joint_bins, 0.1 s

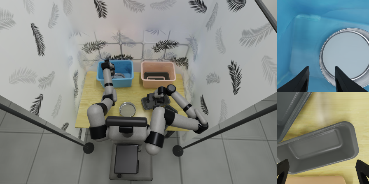R joints -5 74 -7 -142 -24 -49 -92, 306 -187 184, 0 0 -100, 4 100 0, 89. L joints -29 -14 21 -73 -4 81 9, 600 215 138, 34 8 -94, 23 -97 1, 34. Camera -185 -43 1275, 47 -1 -88, 2 -100 2

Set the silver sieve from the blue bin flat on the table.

128 128 128 128 128 128 128 253 130 124 131 127 109 125 115 97
